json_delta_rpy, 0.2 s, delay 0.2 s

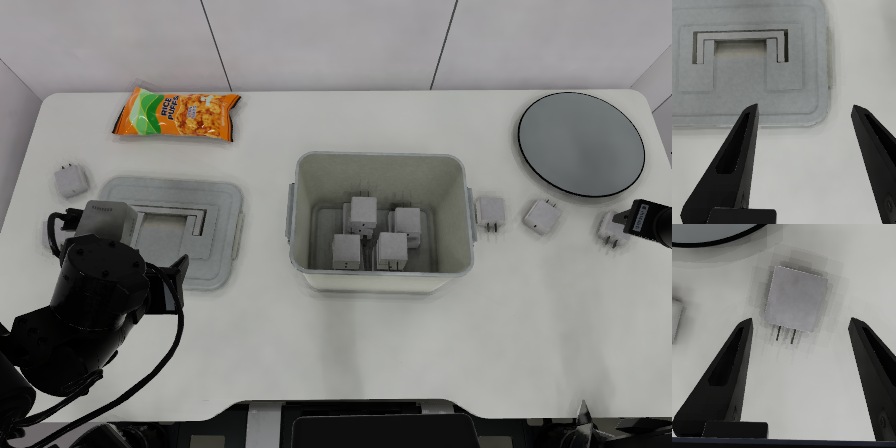R 329 -442 70, 41 -13 -90, -31 -95 0, 61. L 238 247 173, 70 -4 -71, -6 -100 -1, 61. Camera 77 27 673, 38 0 -92, 0 -100 0

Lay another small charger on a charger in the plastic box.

{"right": {"position": {"x": 5.2, "y": -0.1, "z": -8.6}, "rotation": {"roll": -0.1, "pitch": -0.7, "yaw": -4.7}, "grip": 0.64}}
